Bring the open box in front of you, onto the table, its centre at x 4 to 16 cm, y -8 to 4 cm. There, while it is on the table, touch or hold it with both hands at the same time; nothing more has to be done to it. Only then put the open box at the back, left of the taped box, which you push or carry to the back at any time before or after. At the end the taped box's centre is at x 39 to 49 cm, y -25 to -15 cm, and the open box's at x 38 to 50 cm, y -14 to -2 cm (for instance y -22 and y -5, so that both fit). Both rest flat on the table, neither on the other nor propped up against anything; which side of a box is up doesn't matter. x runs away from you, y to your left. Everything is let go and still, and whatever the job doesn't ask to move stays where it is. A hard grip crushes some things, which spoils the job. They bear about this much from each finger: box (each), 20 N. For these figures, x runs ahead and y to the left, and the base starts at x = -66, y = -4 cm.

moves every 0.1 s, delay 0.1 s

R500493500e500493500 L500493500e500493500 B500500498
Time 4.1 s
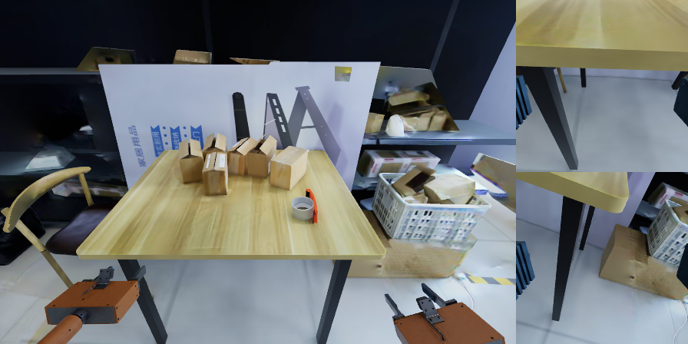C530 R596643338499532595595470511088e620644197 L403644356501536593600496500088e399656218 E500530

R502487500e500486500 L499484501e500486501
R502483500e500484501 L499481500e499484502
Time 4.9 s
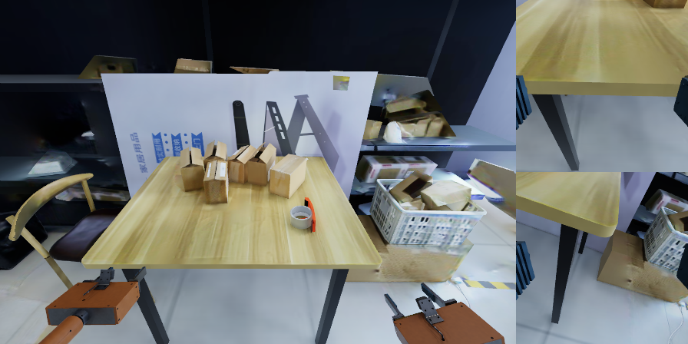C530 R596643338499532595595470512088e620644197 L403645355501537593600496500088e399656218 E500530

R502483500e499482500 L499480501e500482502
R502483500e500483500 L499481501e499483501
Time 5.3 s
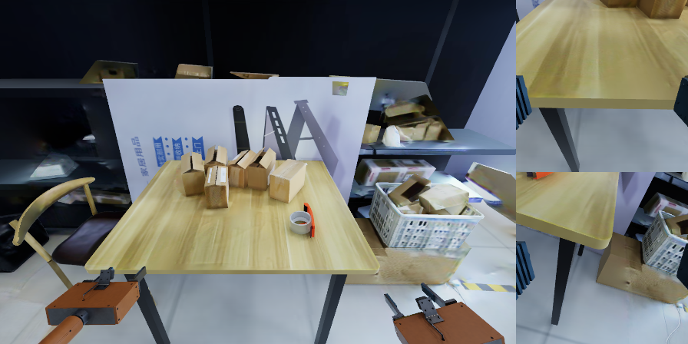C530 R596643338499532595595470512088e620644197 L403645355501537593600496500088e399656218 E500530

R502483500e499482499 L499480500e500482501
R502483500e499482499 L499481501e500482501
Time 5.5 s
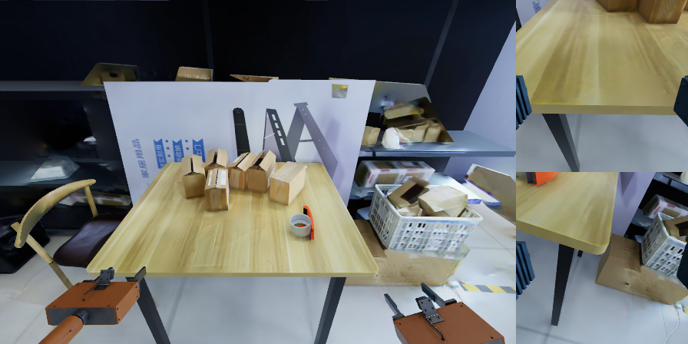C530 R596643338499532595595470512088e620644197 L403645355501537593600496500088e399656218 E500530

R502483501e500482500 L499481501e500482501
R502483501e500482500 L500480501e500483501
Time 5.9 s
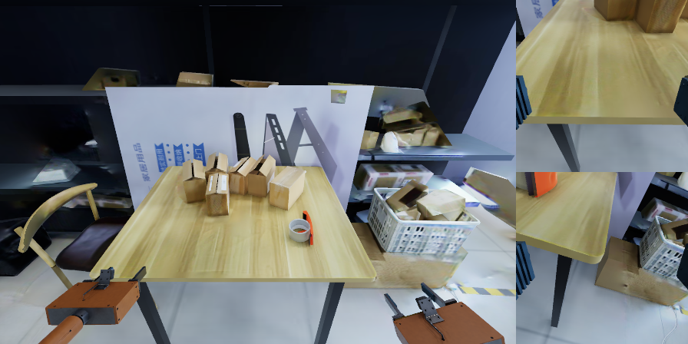C530 R596643338499532595595470512088e620644197 L403645355501537593600496500088e399656218 E500530

R502484500e500482500 L499481501e500482501
R502483501e500482500 L499481501e500482501
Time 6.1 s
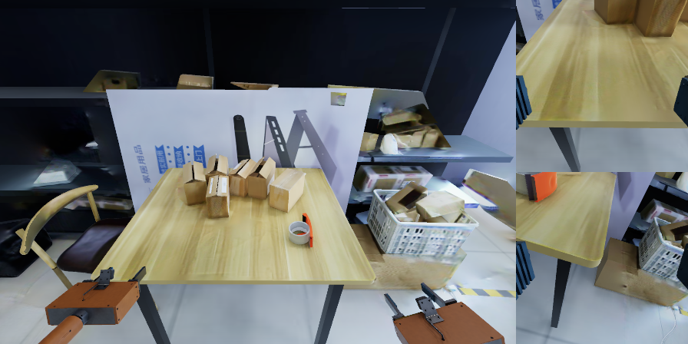C530 R596643338499532595595470512088e620644197 L403645355501537593600496500088e399656218 E500530

R502483501e499482500 L500481501e500482501
R502483500e499482500 L499480501e500482501
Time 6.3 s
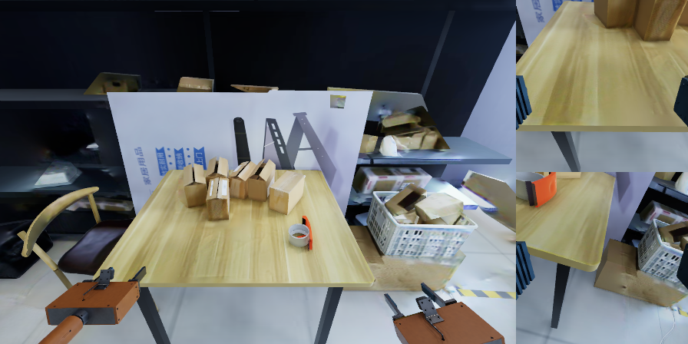C530 R596643338499532595595470512088e620644197 L403645355501537593600496500088e399656218 E500530

R502483500e500482500 L499480500e500483501
R502483501e500483500 L499480500e499483501
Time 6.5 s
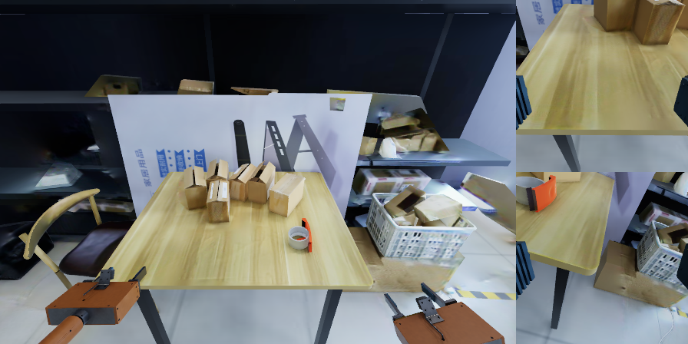C530 R596643338499532595595470512088e620644197 L404645355502537593600496500088e399656218 E500530

R502483501e499483500 L500481501e499482501
R502483500e499482499 L499481501e500482501
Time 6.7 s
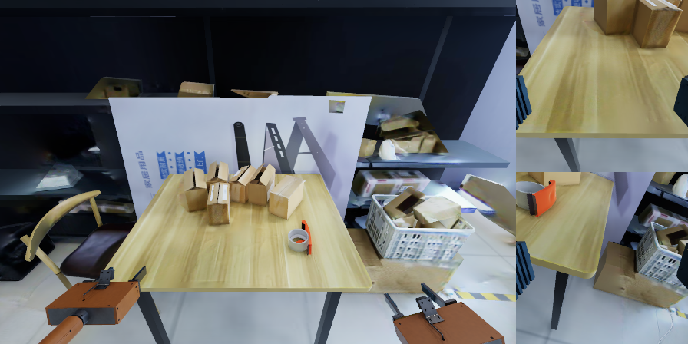C530 R596643338499532595595470512088e620644197 L404645355502537593600496500088e399656218 E500530

R502483500e499482499 L499481501e500482501
R502486501e500485500 L500483501e500486501
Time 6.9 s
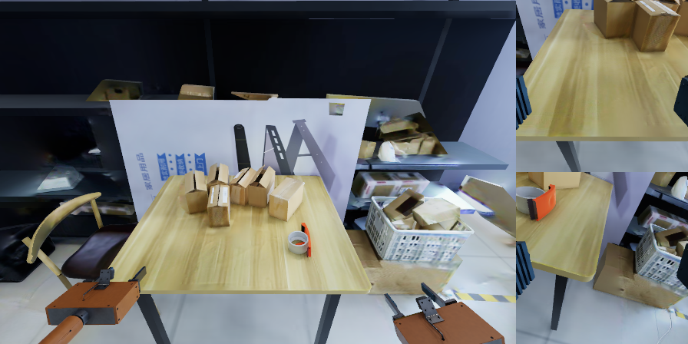C530 R596643338499532595595470512088e620644197 L404645355502537593600496500088e399656218 E500530

R502493501e500492500 L500490500e500493501
R502499500e499498499 L499496500e499498501
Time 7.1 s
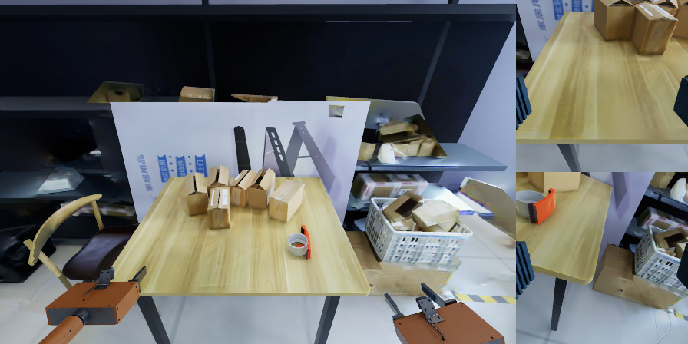C530 R596643338499532595595470512088e620644197 L404645355502537593600496500088e399656218 E500530

R502501500e499500499 L499498501e499500501
R502501500e500500500 L499498501e500500502
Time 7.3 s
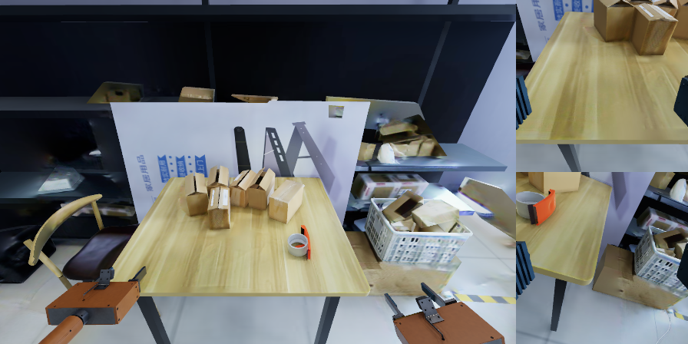C530 R596642338499532595595470512088e620644197 L404645355502537593600496500088e399656218 E500530

R502500501e500500500 L499498501e500500501
R502500501 L499498500
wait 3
B505499502
B510498505
B514497507
B517496508
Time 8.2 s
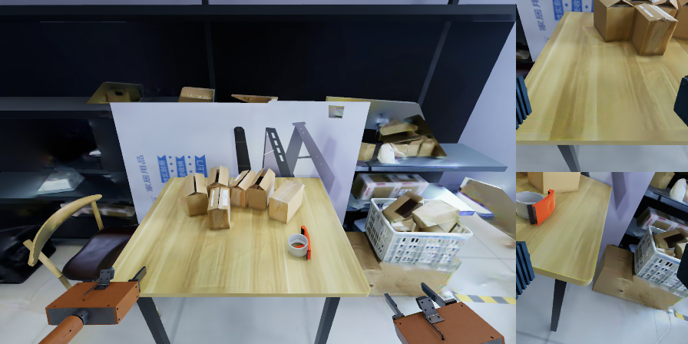C530 R596643338499532595595470512088e620644197 L404645355502537593600496500088e399656218 E500530

B518495508
B518495509
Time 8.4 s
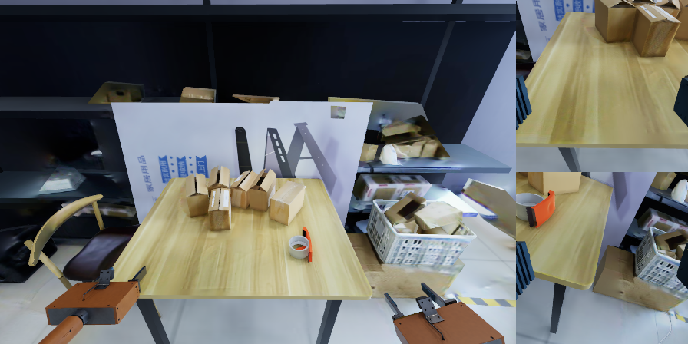C530 R596643338499532595595470512088e620644197 L404645355502537593600496500088e399656218 E500530

B518495509
B518495509
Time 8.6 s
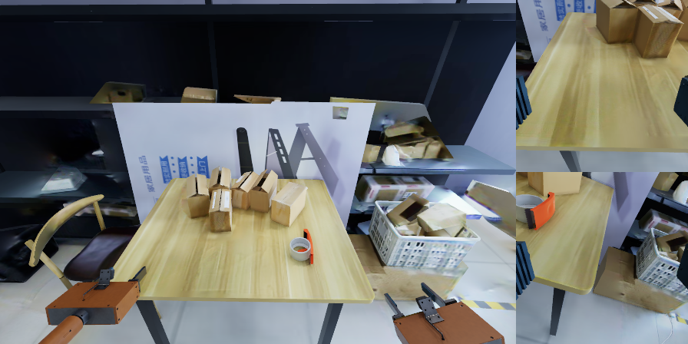C530 R596643338499532595595470512088e620644197 L403645355502537593600496500088e399656218 E500530

B518495509
B518495508
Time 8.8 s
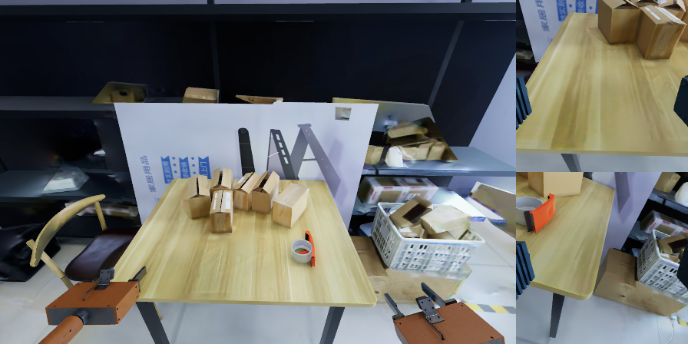C530 R596643338499532595595470512088e620644197 L403645355502537593600496500088e399656218 E500530

B518495508
B518495509
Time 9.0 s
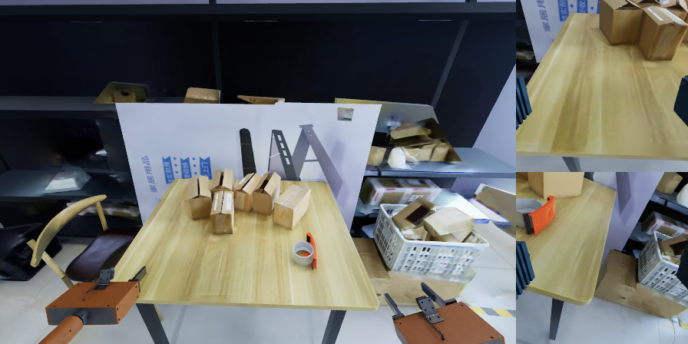C530 R596643338499532595595470512088e620644197 L403645355502537593600496500088e399656218 E500530

B518495509
B518495509
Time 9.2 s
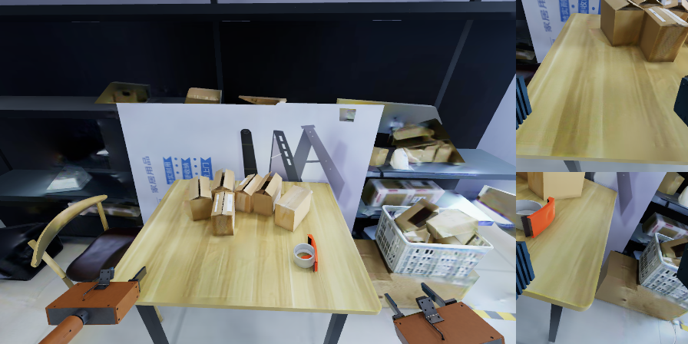C530 R596643338499532595595470512088e620644197 L403645355502537593600496500088e399656218 E500530

B518494509
B518494509
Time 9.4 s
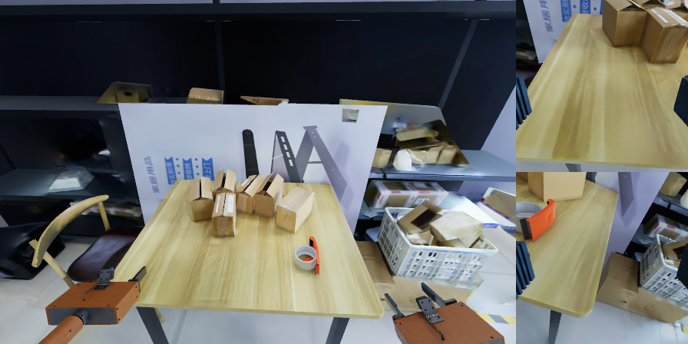C530 R596643338499532595595470512088e620644197 L404645355502537593600496500088e399656218 E500530

B518494509
B518495509
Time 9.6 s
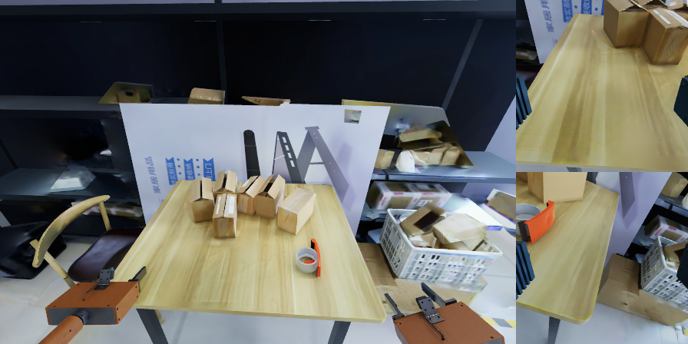C530 R596643338499532595595470512088e620644197 L404645355502537593600496500088e399656218 E500530

B518495508
B518495508
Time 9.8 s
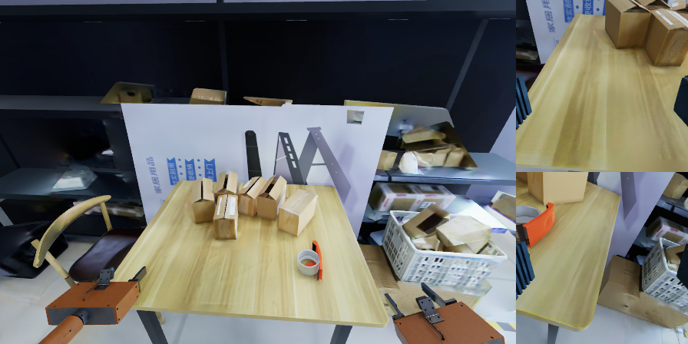C530 R596643338499532595595470512088e620644197 L404645355502537593600496500088e399656218 E500530

B518495509
B518495509
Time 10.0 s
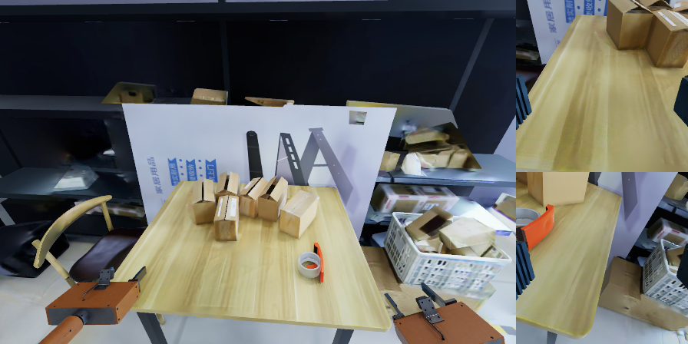C530 R596643338499532595595470512088e620644197 L404645355502537593600496500088e399656218 E500530

B518495509
B518495509
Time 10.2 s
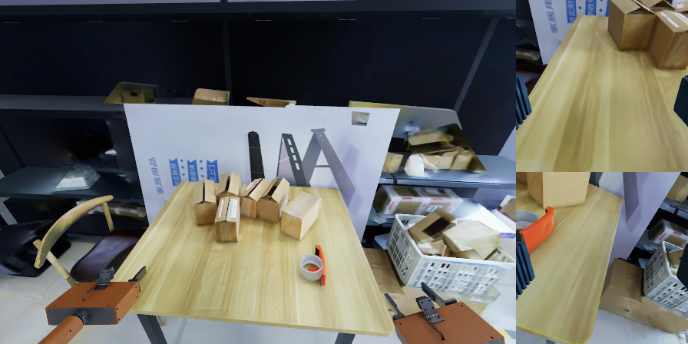C530 R596643338499532595595470512088e620644197 L404645355502537593600496500088e399656218 E500530

B517495508
B517495508
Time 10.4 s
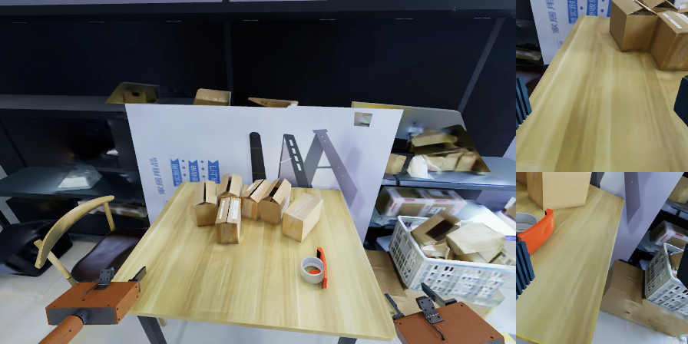C530 R596643338499532595595470512088e620644197 L404645355502537593600496500088e399656218 E500530

B517495509
B518495509
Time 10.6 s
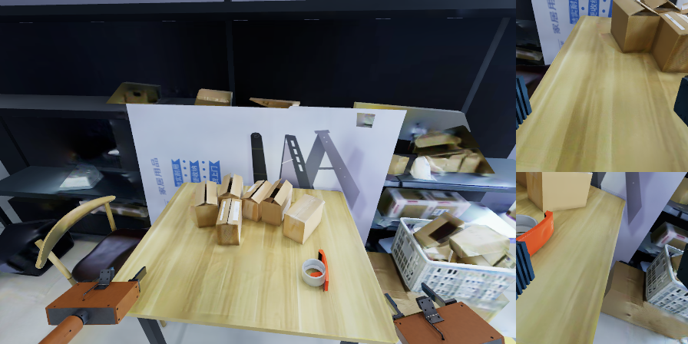C530 R596643338499532595595470512088e620644197 L404645355502537593600496500088e399656218 E500530

B518495509
B518495509
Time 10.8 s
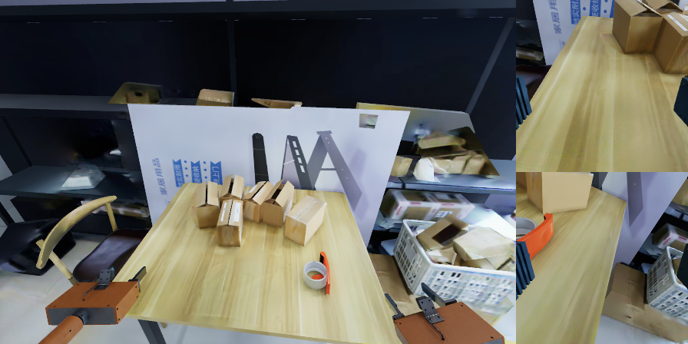C530 R596643338499532595595470512088e620644197 L404645355502537593600496500088e399656218 E500530

B518495508
B518495509
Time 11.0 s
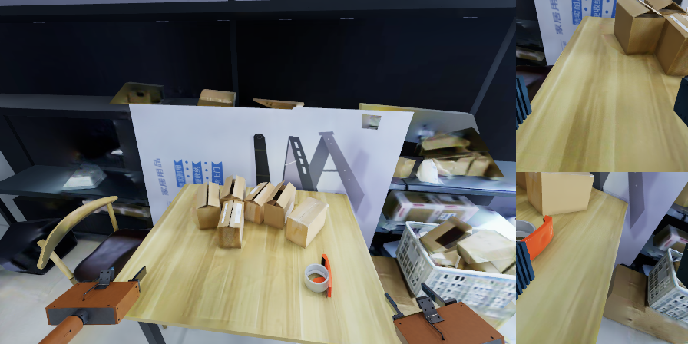C530 R596643338499532595595470512088e620644197 L404645355502537593600496500088e399656218 E500530

B518494509
B518494509
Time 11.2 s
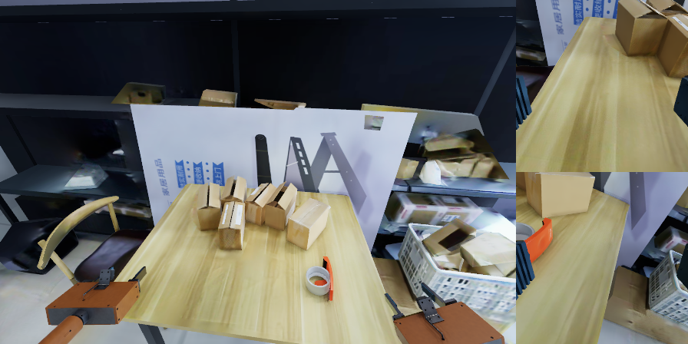C530 R596643338499532595595470512088e620644197 L404645355502537593600496500088e399656218 E500530

B518494509
B518495508
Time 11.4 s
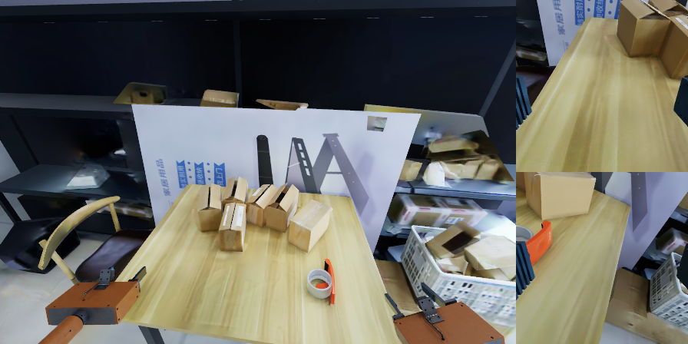C530 R596643338499532595595470512088e620644197 L404645355502537593600496500088e399656218 E500530

B518495508
B518495509
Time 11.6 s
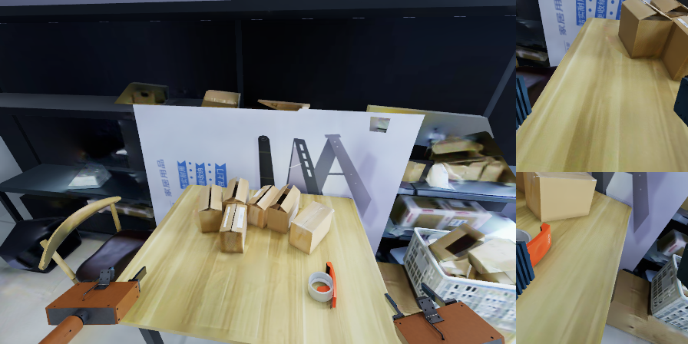C530 R596643338499532595595470512088e620644197 L404645355502537593600496500088e399656218 E500530

B518495509
B518495509
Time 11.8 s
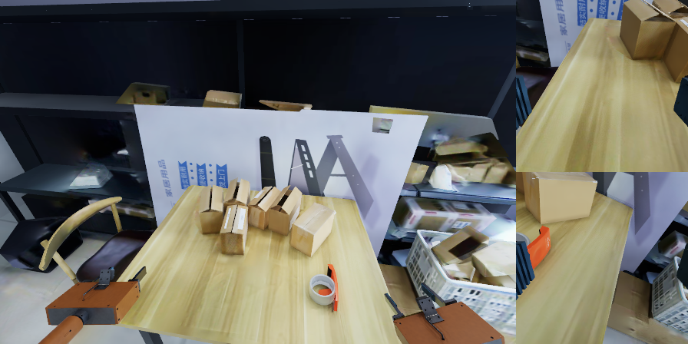C530 R596643338499532595595470512088e620644197 L404645355502537593600496500088e399656218 E500530

B517495509
B517495509
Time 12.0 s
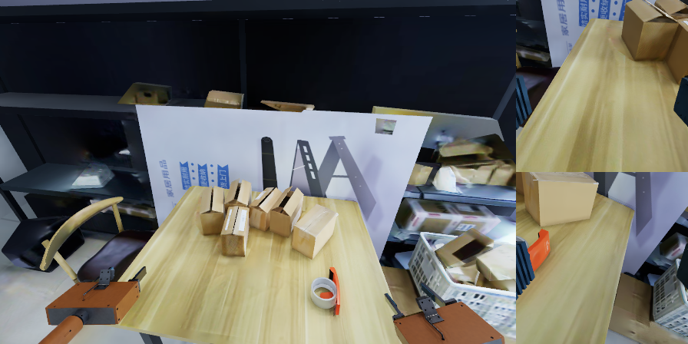C530 R596643338499532595595470512088e620644197 L404645355502537593600496500088e399656218 E500530

B517495508
B518495509
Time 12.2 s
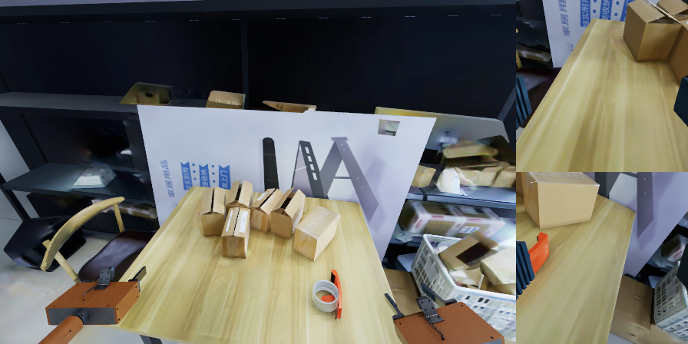C530 R596643338499532595595470512088e620644197 L403645355502537593600496500088e399656218 E500530

B518495509
B518495509
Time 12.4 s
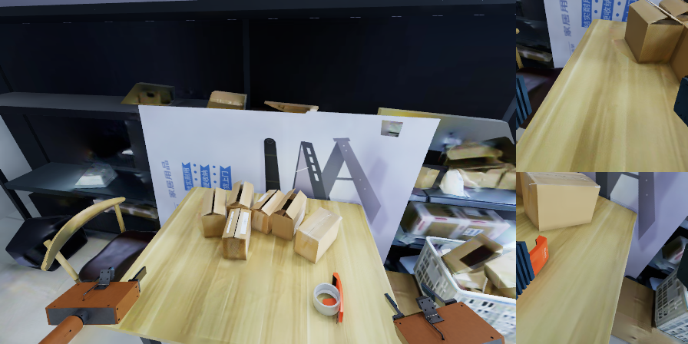C530 R596643338499532595595470512088e620644197 L403645355502537593600496500088e399656218 E500530

B518495509
B518494508
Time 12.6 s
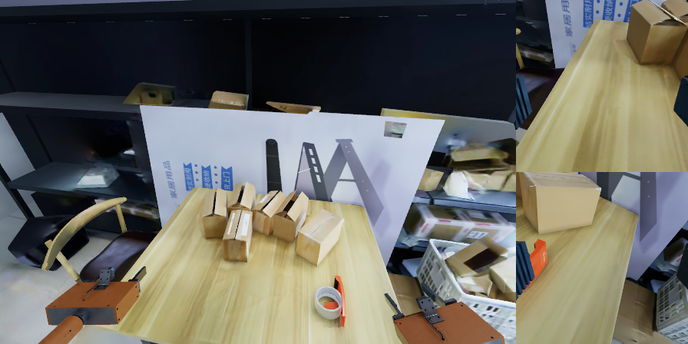C530 R596643338499532595595470512088e620644197 L403645355502537593600496500088e399656218 E500530

B518494508
B518494509
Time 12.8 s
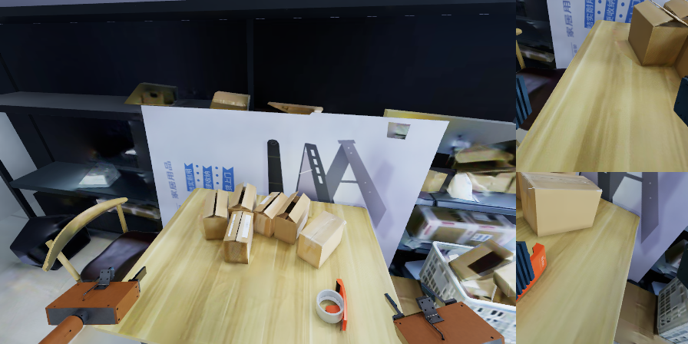C530 R596643338499532595595470512088e620644197 L403645355502537593600496500088e399656218 E500530

B518495509
B517495509
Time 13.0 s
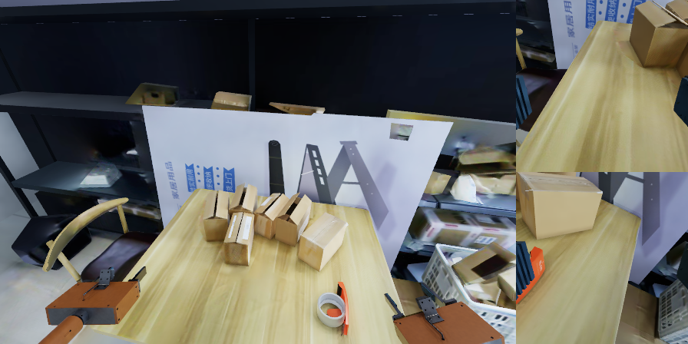C530 R596643338499532595595470512088e620644197 L403645355502537593600496500088e399656218 E500530

B517495509
B517495508
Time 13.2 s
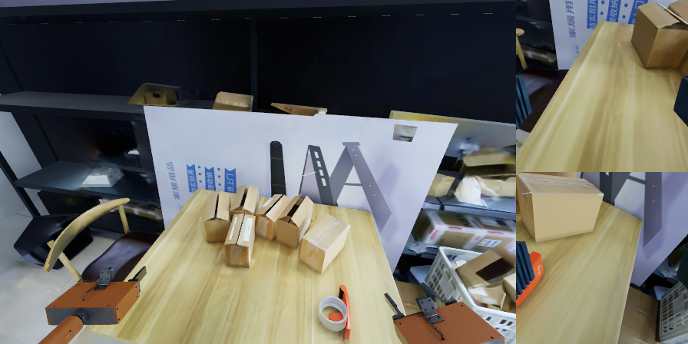C530 R596643338499532595595470512088e620644197 L403645355502537593600496500088e399656218 E500530

B518495509
B518495509
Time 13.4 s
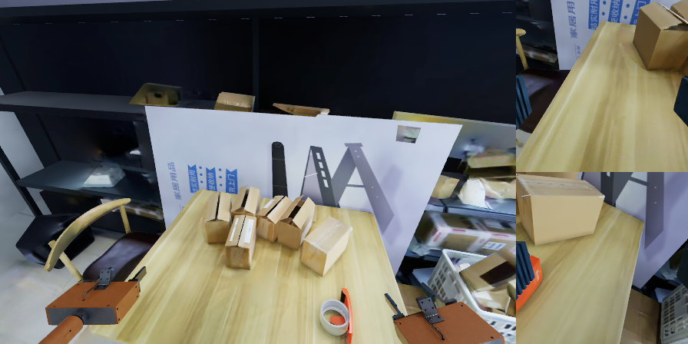C530 R596643338499532595595470512088e620644197 L403645355502537593600496500088e399656218 E500530

B518495509
B518495509
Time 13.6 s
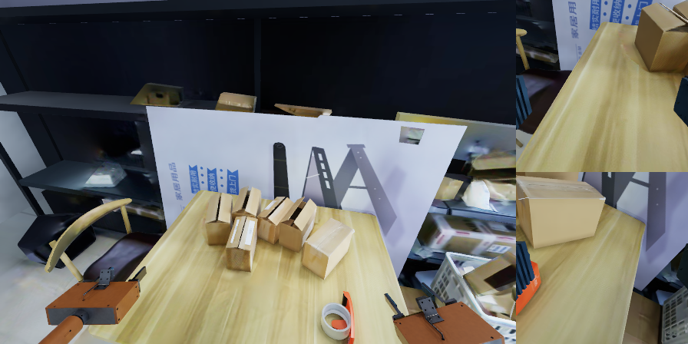C530 R596643338499532595595470512088e620644197 L403645355502537593600496500088e399656218 E500530

B518495508
B518495508
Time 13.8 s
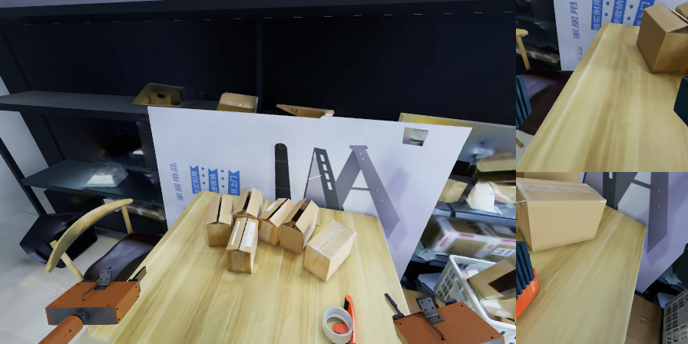C530 R596643338499532595595470512088e620644197 L403645355502537593600496500088e399656218 E500530

B518495509
B518495509
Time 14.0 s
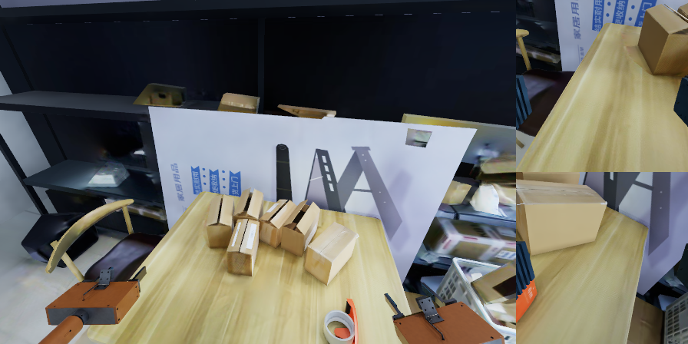C530 R596643338499532595595470512088e620644197 L403645355502537593600496500088e399656218 E500530

B518495509
B518495509
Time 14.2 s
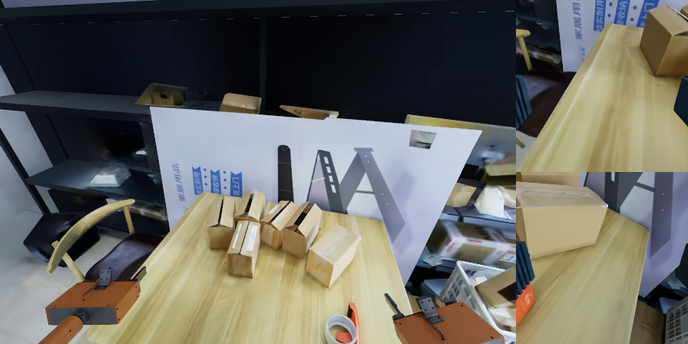C530 R596643338499532595595470512088e620644197 L403645355502537593600496500088e399656218 E500530

B518496508
B518496508
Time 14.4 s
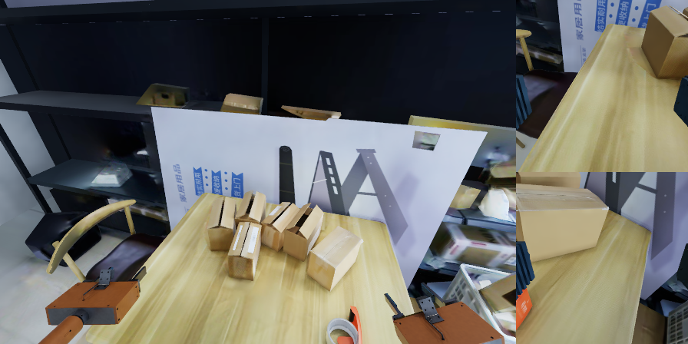C530 R596643338499532595595470512088e620644197 L403645355502537593600496500088e399656218 E500530

B517496509
B518496509
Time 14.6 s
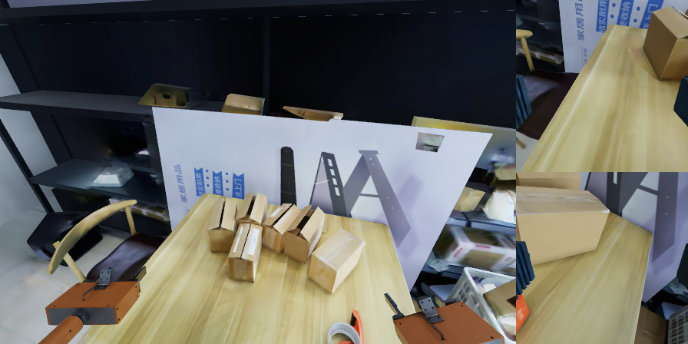C530 R596643338499532595595470512088e620644197 L403645355502537593600496500088e399656218 E500530

B518496509
B518496509
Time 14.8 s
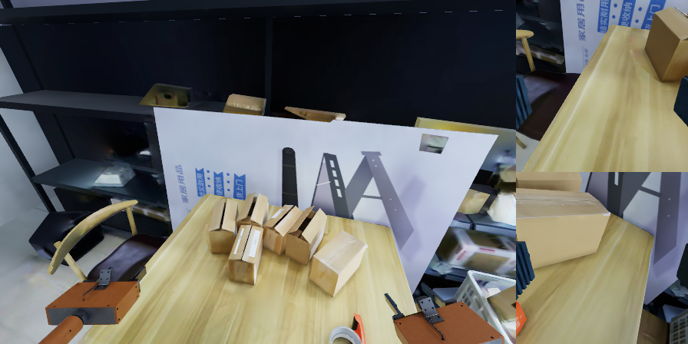C530 R596643338499532595595470512088e620644197 L403645355502537593600496500088e399656218 E500530

B518497509
B518497508
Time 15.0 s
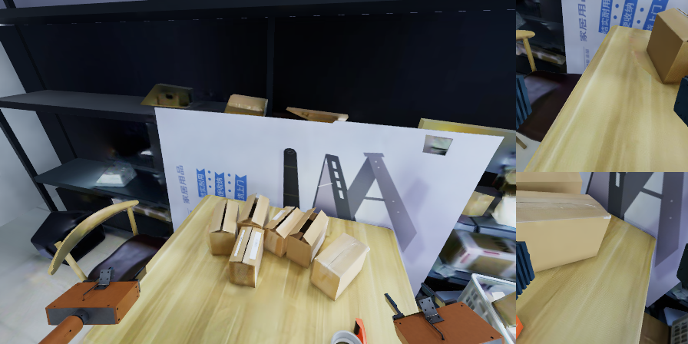C530 R596643338499532595595470512088e620644197 L403645355502537593600496500088e399656218 E500530

B518497509
B518497509
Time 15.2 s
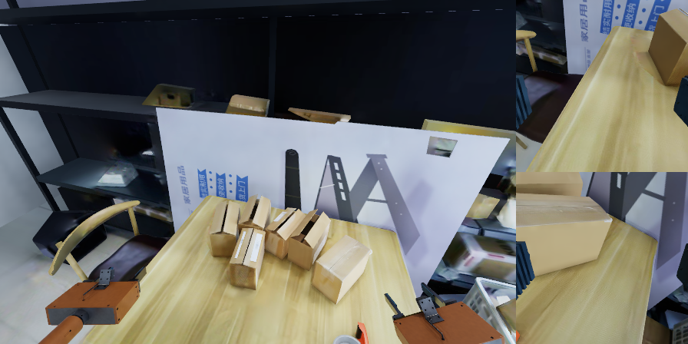C530 R596643338499532595595470512088e620644197 L403645355502537593600496500088e399656218 E500530

B518497509
B518497509
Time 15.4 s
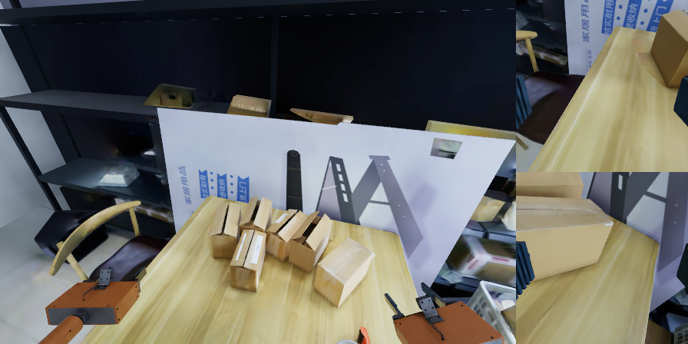C530 R596643338499532595595470512088e620644197 L403645355502537593600496500088e399656218 E500530

B519497508
B519497508
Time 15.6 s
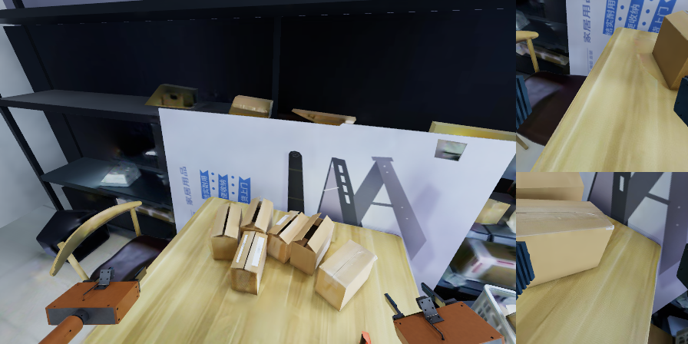C530 R596643338499532595595470512088e620644197 L403645355502537593600496500088e399656218 E500530

B519497509
B518496509
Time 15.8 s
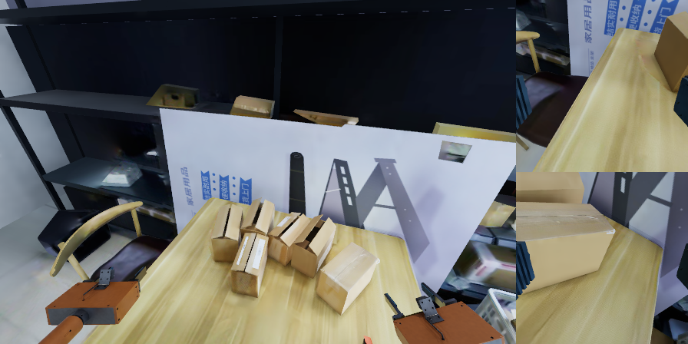C530 R596643338499532595595470512088e620644197 L403645355502537593600496500088e399656218 E500530

B518496509
B518496509
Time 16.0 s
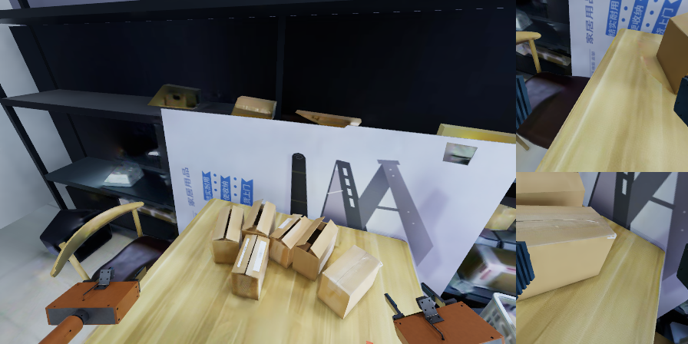C530 R596643338499532595595470512088e620644197 L403645355502537593600496500088e399656218 E500530

B518497509
B518497509
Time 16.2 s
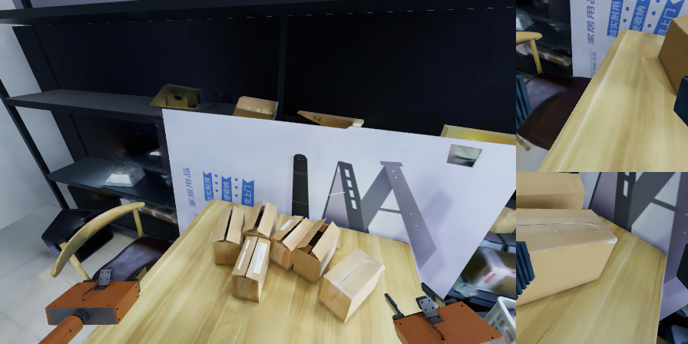C530 R596643338499532595595470512088e620644197 L403645355502537593600496500088e399656218 E500530

B514498506
B509499503
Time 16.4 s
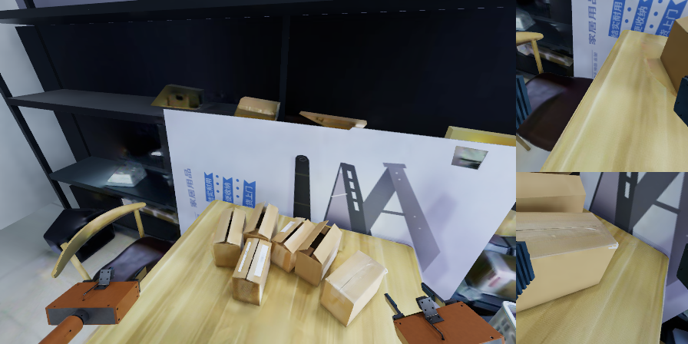C530 R596643338499532595595470512088e620644197 L403645355502537593600496500088e399656218 E500530

hold
hold
